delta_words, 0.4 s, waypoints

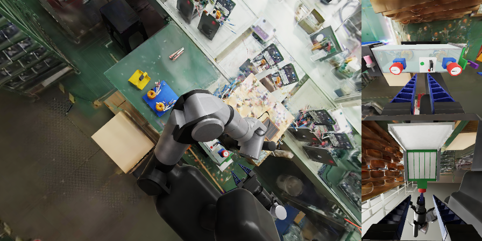R 451 797 -197, -61 24 76, -78 0 -63, 60. L 318 746 -29, -2 100 -1, 64 1 -77, 29. Camera 1058, 15 98 10, 99 -16 0

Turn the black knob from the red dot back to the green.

R right 0 open 1 L right 16 down 6 near 26 tipright 1 open 1
